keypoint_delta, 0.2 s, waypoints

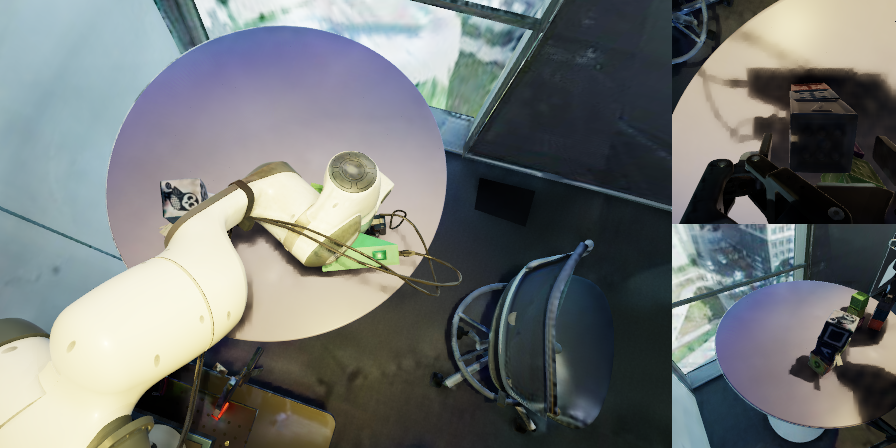R 26 890 246, 1 100 -1, -100 1 -7, 87. Camera 1051, 0 95 30, 100 0 0

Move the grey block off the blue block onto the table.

R498510500500501500500500500
